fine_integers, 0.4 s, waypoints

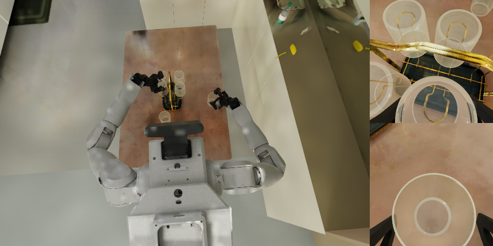R 581 -278 85, 55 44 -70, 63 -77 1, 89. L 669 91 181, 18 -67 -72, -96 -27 1, 71. Camera -33 -21 1410, 32 -2 -95, -7 -100 -1
58070,-27791,8463,-25315,-9097,-10583,8918,66931,9064,18138,20427,-15362,8075,7093

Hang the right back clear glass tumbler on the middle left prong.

59257,-26860,7256,-25216,-9069,-10630,8806,66753,8548,15328,20319,-15381,8078,5931
